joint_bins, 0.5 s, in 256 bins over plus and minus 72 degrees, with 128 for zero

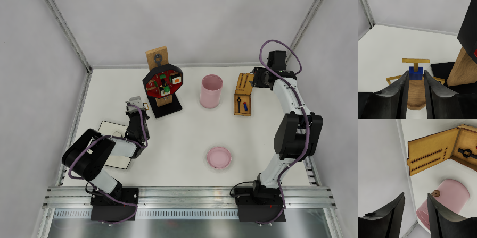R joints -6 103 88 -34 1 91, 491 -317 200, 65 -9 -75, -75 9 -66, 31. L joints -31 92 25 70 -46 2, 373 219 168, 97 25 1, 25 -97 1, 20. Camera -160 2 970, 49 3 -87, 0 -100 -3

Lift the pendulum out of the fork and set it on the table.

128 128 128 128 128 128 89 168 149 153 123 178 127 26
